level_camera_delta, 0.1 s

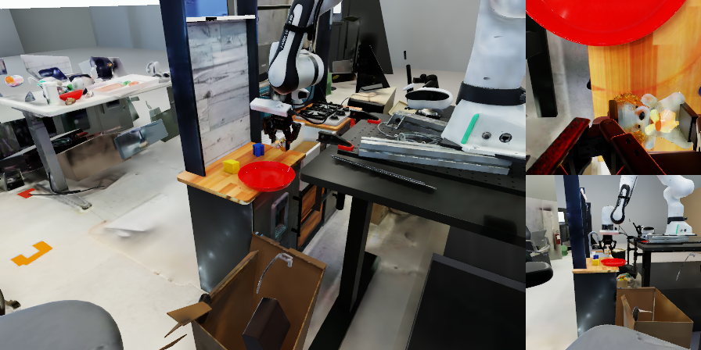R 61 430 1024, -1 100 1, -84 -1 55, 54. Camera 488, 0 47 88, 100 0 0

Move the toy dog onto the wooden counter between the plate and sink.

R525493528498497499460
